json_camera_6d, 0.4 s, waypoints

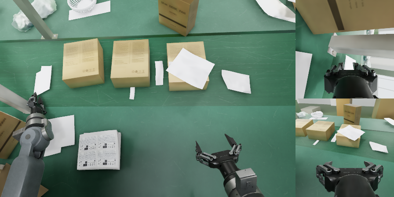R 218 136 701, -12 -51 85, 97 -22 1, 102. L -534 -12 968, -39 -56 73, -27 -69 -67, 32. Camera 872, -9 -39 -92
{"right": {"position": [0.218, 0.136, 0.701], "rotation": [-0.188, -0.833, -0.521, 0.974, -0.225, 0.008], "gripper": 0.102}, "left": {"position": [-0.534, -0.012, 0.968], "rotation": [-0.879, 0.463, -0.117, -0.272, -0.686, -0.675], "gripper": 0.032}}

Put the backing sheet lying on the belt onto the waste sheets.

{"right": {"position": [0.218, 0.136, 0.701], "rotation": [-0.188, -0.833, -0.521, 0.974, -0.225, 0.008], "gripper": 0.102}, "left": {"position": [-0.533, -0.007, 0.978], "rotation": [-0.876, 0.468, -0.114, -0.277, -0.684, -0.675], "gripper": 0.032}}
